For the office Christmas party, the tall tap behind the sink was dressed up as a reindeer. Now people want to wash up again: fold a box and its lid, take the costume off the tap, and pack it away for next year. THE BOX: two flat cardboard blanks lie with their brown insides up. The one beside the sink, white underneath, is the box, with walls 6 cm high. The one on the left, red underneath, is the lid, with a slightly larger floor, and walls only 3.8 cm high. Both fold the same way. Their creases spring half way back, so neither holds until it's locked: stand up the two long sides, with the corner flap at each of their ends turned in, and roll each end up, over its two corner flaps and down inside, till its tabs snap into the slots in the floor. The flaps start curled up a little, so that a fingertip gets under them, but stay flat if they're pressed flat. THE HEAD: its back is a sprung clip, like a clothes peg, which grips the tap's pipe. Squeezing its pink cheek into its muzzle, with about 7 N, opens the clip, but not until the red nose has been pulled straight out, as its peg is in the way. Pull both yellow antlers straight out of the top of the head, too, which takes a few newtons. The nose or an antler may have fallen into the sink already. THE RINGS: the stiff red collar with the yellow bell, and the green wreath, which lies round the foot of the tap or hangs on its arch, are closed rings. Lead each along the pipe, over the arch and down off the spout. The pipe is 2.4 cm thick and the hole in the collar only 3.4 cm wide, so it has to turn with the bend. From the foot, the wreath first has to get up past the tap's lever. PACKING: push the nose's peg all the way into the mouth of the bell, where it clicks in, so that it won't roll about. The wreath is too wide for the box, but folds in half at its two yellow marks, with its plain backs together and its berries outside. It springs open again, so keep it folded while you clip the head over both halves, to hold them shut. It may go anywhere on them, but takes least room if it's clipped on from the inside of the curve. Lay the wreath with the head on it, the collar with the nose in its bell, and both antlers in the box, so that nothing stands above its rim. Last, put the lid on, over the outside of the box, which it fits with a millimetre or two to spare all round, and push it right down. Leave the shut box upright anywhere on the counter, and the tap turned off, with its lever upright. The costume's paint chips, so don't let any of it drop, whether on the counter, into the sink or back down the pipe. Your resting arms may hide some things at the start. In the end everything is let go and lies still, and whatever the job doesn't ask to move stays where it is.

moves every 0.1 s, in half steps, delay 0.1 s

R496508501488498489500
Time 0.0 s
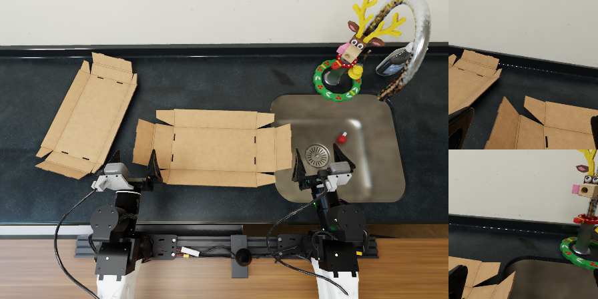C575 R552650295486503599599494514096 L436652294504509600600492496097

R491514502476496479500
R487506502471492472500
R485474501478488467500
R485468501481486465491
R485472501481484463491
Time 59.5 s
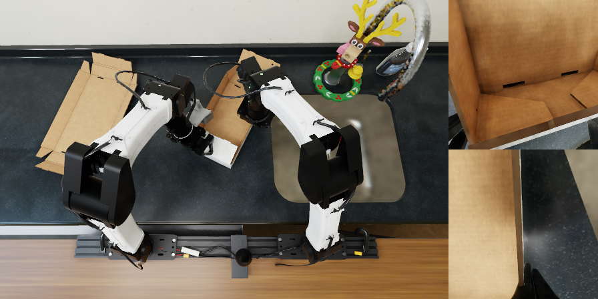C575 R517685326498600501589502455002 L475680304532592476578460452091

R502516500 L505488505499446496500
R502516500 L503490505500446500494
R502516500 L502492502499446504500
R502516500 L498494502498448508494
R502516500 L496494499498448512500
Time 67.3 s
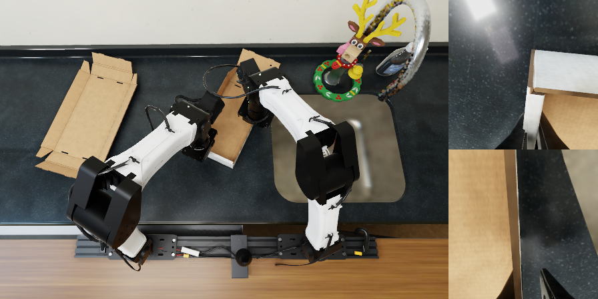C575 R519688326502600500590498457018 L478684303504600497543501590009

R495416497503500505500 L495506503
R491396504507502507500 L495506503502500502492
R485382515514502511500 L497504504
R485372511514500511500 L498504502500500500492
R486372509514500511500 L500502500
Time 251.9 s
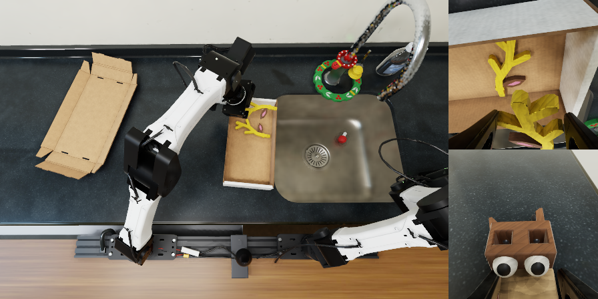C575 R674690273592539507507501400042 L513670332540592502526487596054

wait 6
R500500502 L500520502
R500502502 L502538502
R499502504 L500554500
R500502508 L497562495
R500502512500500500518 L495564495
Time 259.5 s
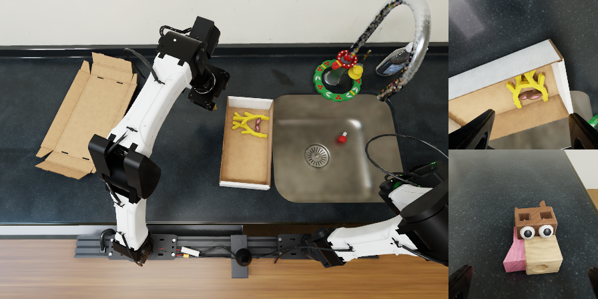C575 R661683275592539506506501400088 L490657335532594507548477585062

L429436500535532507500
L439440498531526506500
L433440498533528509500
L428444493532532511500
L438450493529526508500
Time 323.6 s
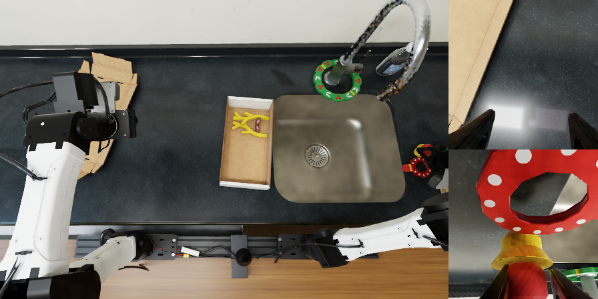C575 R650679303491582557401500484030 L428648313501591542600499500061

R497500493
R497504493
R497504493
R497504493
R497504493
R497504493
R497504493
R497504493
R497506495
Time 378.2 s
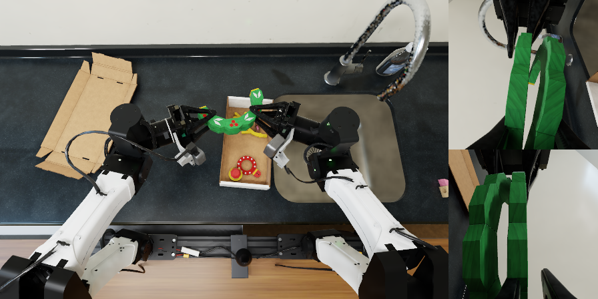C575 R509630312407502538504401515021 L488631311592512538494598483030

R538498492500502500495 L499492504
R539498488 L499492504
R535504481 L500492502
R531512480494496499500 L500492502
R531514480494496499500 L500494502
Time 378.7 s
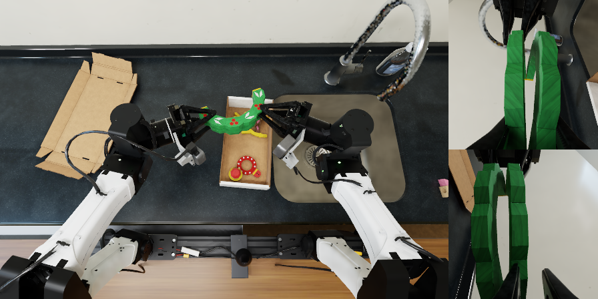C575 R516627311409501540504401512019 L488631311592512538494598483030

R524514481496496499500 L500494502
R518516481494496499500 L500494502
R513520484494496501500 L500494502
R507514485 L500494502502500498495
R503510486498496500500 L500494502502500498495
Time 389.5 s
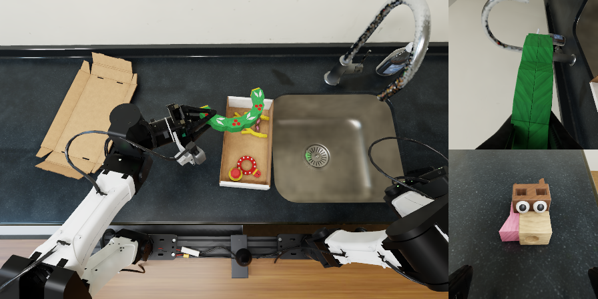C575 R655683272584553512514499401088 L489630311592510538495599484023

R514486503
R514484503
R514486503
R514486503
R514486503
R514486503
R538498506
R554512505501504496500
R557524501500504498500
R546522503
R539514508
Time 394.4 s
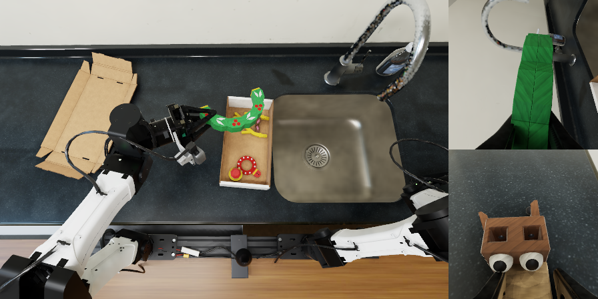C575 R673690272586550511512501401036 L489630311592510538495599484023

R491504494500502502494
R491504494500502502494
R491504494500502502494
R491504494500502502504
R491504494
R491504494 L503496505487498495490
R491504494 L508492510472496488490
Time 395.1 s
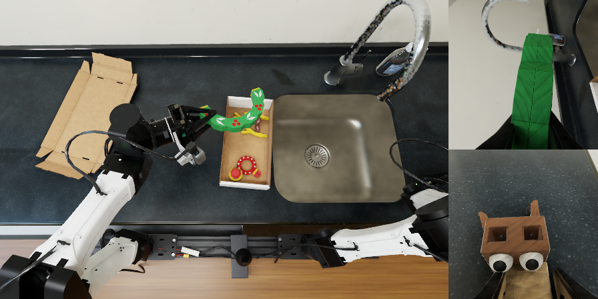C575 R673690272586550511512501401036 L489630311592510538496599484023

R491504494 L511488517459494481490
R491504496 L514482519453494478490
R493504494 L516470524454492474490
R493504496 L517460526455490472490
R483480513504496503500 L515462526456490475490
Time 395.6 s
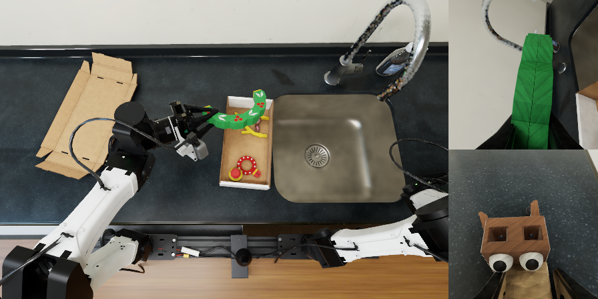C575 R673690271586550511512501401036 L490632312592511537506591460023

R474456529509492504500 L514466523460492477490
R469436543514488503500 L512466523465492481490
R462432566523482499500 L514464523469492481490
R454438584529476498500 L514464523470492479490
R445454589532474503500 L514466523470492479490
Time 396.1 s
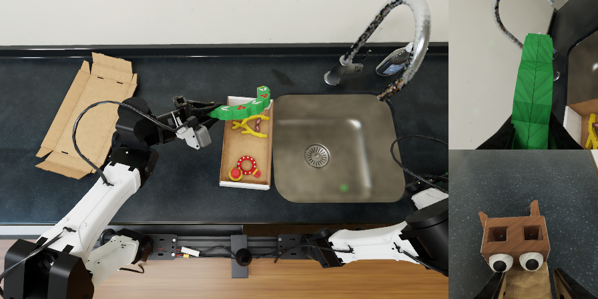C575 R668684275584552516515505401036 L492630315592509538517577439023

R437470587531472506500 L512468523470492479490
R433474586533472507500 L514464521470492479490
R434474584531472506500 L514464521471494480490
R432474582533472507500 L514464521471494480490
R429472579533472507500 L512464523470494479490
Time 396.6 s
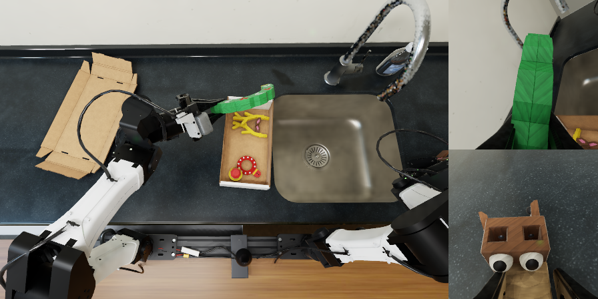C575 R655682288577553536529521407036 L495628316592508538526560425023

R427474575531472508500 L512464521471492480490
R424476574531472510500 L514462521471492480490
R420476571530470512500 L514464521471494480490
R420478569530472512500 L514464523471494480490
R417478565530470512500 L514464521471494480490
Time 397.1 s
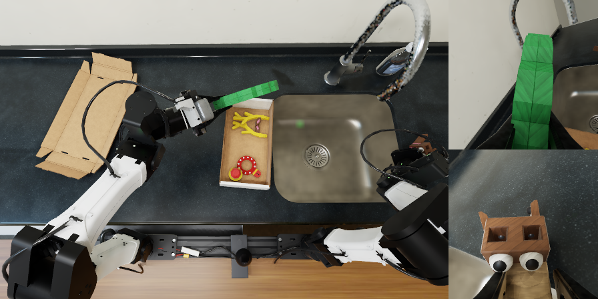C575 R641682300566551555541537417036 L497627318592507539533540415023

R414478562530470514500 L514462521470494479490
R413478556527470516500 L514462521473494480490
R411476555527470516500 L514462521472494478490
R408474552527468516500 L514464521472494478490
R410476549525470517500 L512464521472494478490
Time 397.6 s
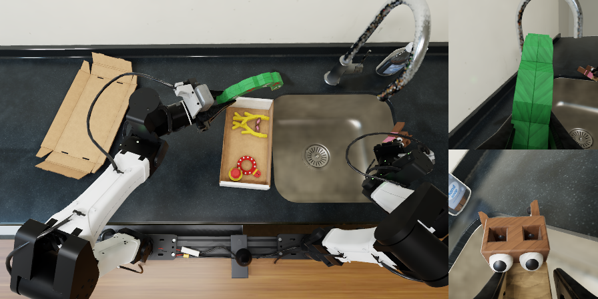C575 R626682308551548571549552430036 L499625320592505539538518409023

R407474544523468517500 L514462521472494478490
R406472542525466517500 L514462519470494477490
R411470537523468517500 L514462519473494480490
R407472534521466519500 L514462519472494478490
R402468531523464519500 L514460521470494477490
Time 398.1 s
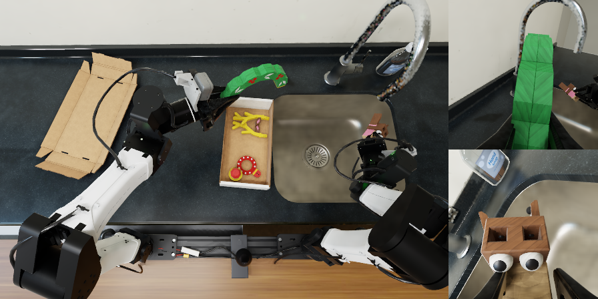C575 R610681314533544584553565445036 L501624321592503540540495408023

R410468529521468517500 L514462521474494478490
R405468523521466519500 L514462521472494478490
R400466520520462521500 L516462520470494476490
R411466516519466518500 L514462519474494478490
R407464514517462518500 L514462519472496478490
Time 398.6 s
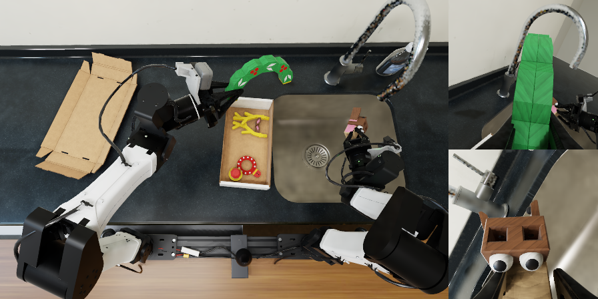C575 R592677317510536593553577464036 L503622323591501540539468413023

R402462509519460518500 L514460521470496476490
R412462509517464516500 L512462519476496479490
R409462504515460515500 L515462517474496476490
R404458499517458516500 L516460520470496476490
R416460499516462513500 L515460517476496479490
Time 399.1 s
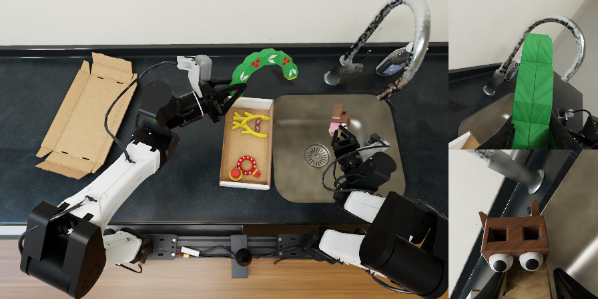C575 R580673318491530595551584478036 L505621325591499541535450421023

R413458494516460513500 L514460519474496476490
R410454490518456514500 L514460519470496476490
R422458490516462511500 L513462517476496479490
R420454490514458513500 L513462517474496476490
R415446487513454515500 L517460518471496474490
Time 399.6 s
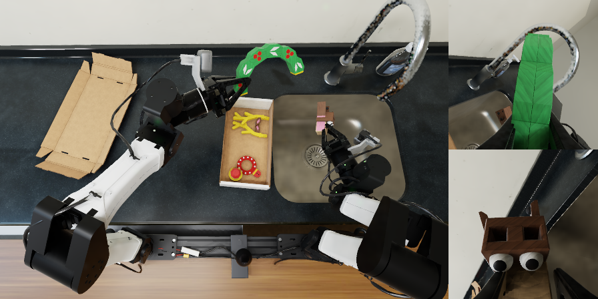C575 R567667317470520593547588496036 L508619326591497541528431433023

R429450489514462513500 L515462517476496479490
R428440491516460513500 L515462517474496478490
R426434493513456517500 L514460519472498476490
R438440493512462513500 L513462517478498479490
R443422500514462513500 L513464517476498477490
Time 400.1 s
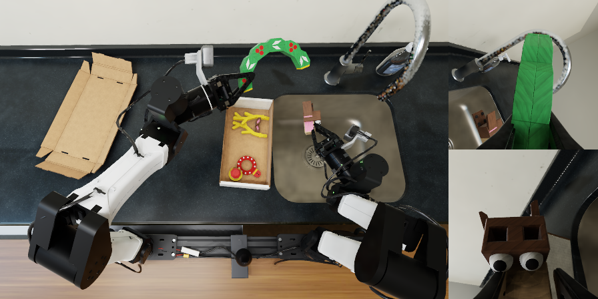C575 R554660314448510585536593511036 L510617328591495542518415451023

R443408507518460514500 L513460515474498476490
R447406510518462514500 L513460515476498477490
R451406510511464517500 L513460515478498477490
R454404513507466518500 L513462515478498477490
R456392515509466516500 L515462515476498477490
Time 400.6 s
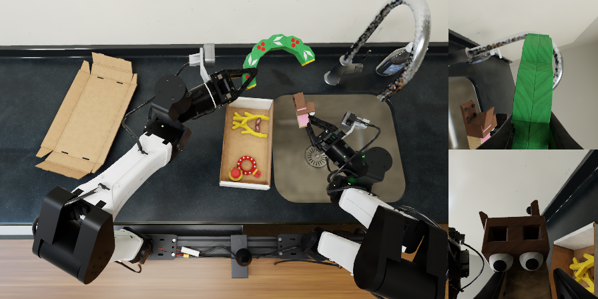C575 R546646317433499574523595522036 L512616329590492542507406467023

R465412511508474512500 L511462515483496482490
R463414509506474511500 L507460514493496486490
R460408508506472511500 L504458511502496490490
R457394512508472512500 L504458511506496493490
R464414507506478509500 L504462511507496493490
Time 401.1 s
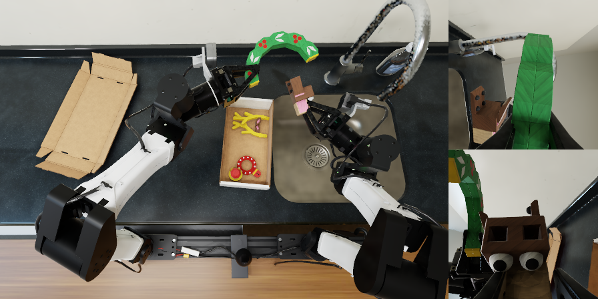C575 R542633319424491565512596527036 L513615329590491543502403476023

R462428506505480507500 L504466511507494495490
R460434506505482505500 L504472509507494495490
R460434508505484503500 L504474509505496495490
R464442507505488503500 L504474509505496497490
R468444506508490502500 L504476509505496497490
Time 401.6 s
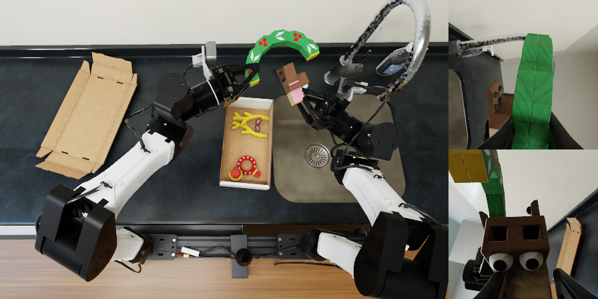C575 R535624321418488557504597525036 L513614330590490543501403476023

R474444505510492502500 L505476507507496497490
R478446506510494500500 L503476507505496497490
R480450506510494502500 L503478507505496497490
R481452504512496500500 L503478507505496497490
R485454503512498500500 L503478507505496497490
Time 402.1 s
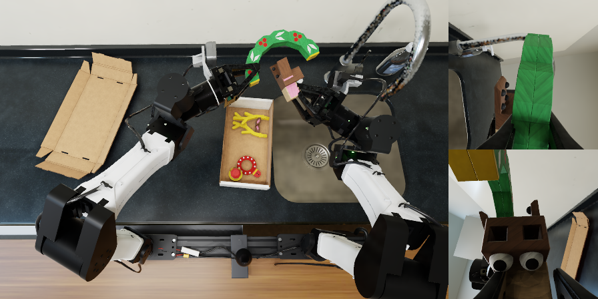C575 R532621322416488553501597525036 L513614330590490543501403476023

R489456504512498500500 L505478507505496497490
R491460504512500500500 L503478507505496497490
R491464502510500500500 L503478507505496497490
R491466502510500500500 L503478507505496497490
R493466503510500500500 L503478507505496497490
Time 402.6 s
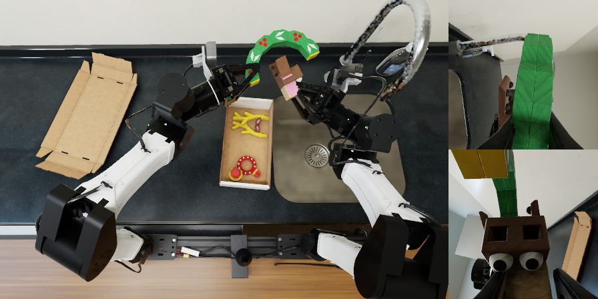C575 R531620322416487553501597525036 L513614330590490543501403476023

R491466502510500500500 L503478507505498497490
R491466502510500500500 L503478507505498497490
R491466502510500500500 L503478507507498497490
R491466502510500500500 L503478507507498497490
R491466502510500500500 L503478507507498497490
R496470501508500500500 L503478505507498497490
R498478500506500499500 L503476505507498497490
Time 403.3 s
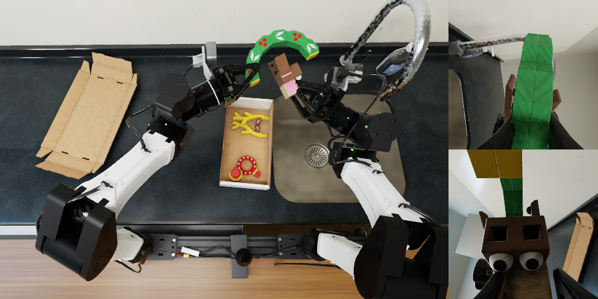C575 R531618323416486552501596527036 L513614330589490544501403476023

R498490500 L501480504505498497490
R500496502 L501482504
R500496502 L501484504
R500496502 L501484504
R498496502 L501484504
L501484504
L501484504
L502488502
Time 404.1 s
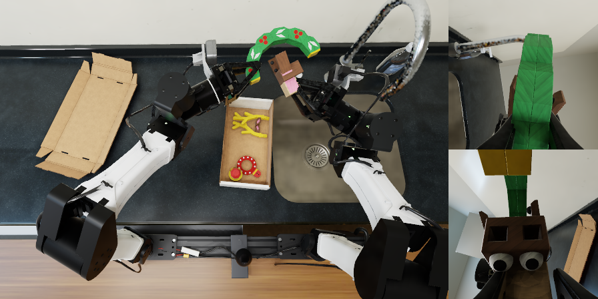C575 R530617323416485552501596529036 L513613330589489544500403475023

L502490502
L502490502
L502492502
L502492502
L502492502
L502492502
L502492502
L502492502
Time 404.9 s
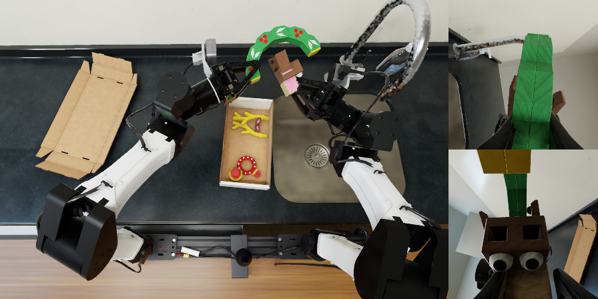C575 R530616323416485552501596529036 L513612330589488544500403474023

L502494500
hold
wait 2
R496498507
R493494515500504498500
R490494518
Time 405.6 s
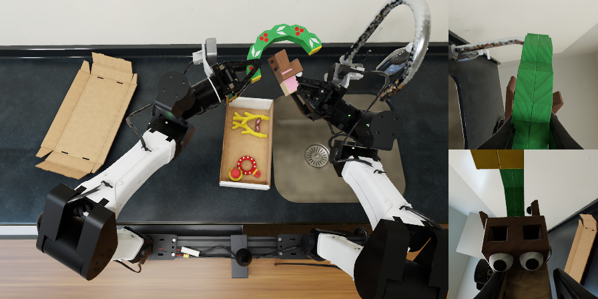C575 R530616323416486552501596528036 L514612331589488544500403474023

R495494513507504497500
R496492511509504496500
R495496513505504497500
R492498517505504497500
R492498517505504497500
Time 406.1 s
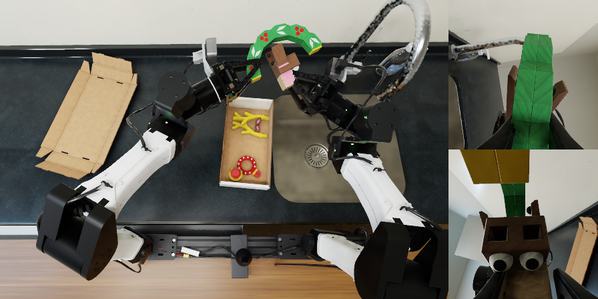C575 R528614326417486553502596528036 L514611331589488544500404474023

R495500515505504497500
R500506512
R502508509
R502510509
R500510508
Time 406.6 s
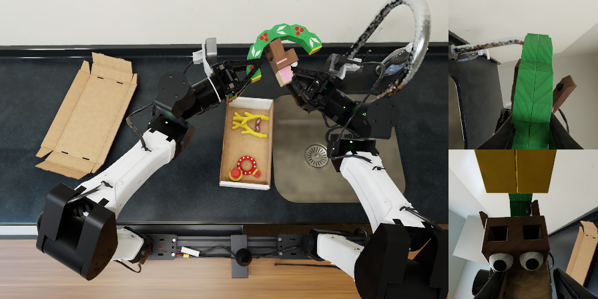C575 R527613327417485554503595530036 L514611331589488544500404474023

R500512508
R501512506
R501512506
R501512506
R501512506
R503512507
R501512506
R501510506
R501508504
R501508504
